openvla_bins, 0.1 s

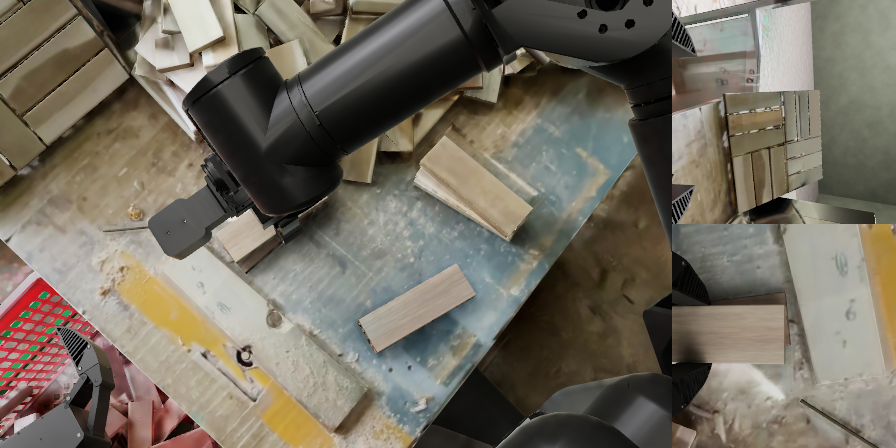R -81 -13 822, 0 24 97, -59 -78 20, 47. L -325 124 639, -53 -72 45, 83 -54 13, 94. Camera 825, 0 -25 -97

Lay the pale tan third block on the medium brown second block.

130 128 124 128 128 128 8 128 128 128 128 128 128 255
